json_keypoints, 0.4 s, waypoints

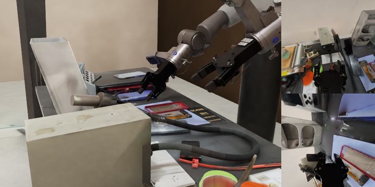R 362 -132 76, 73 11 -67, -66 -9 -74, 34. L 365 236 213, 81 -10 -57, -14 -99 -2, 70. Camera 709 778 384, -33 -90 -30, -94 34 0
{"right": {"points": [273.8, -145.1, 156.1, 379.9, -129.6, 95.9, 343.9, -134.4, 55.6]}, "left": {"points": [267.3, 248.3, 282.3, 358.6, 191.6, 212.6, 370.9, 280.9, 214.3]}}

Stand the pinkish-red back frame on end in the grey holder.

{"right": {"points": [285.5, -144.5, 115.2, 391.2, -128.8, 54.5, 355.6, -133.9, 14.8]}}
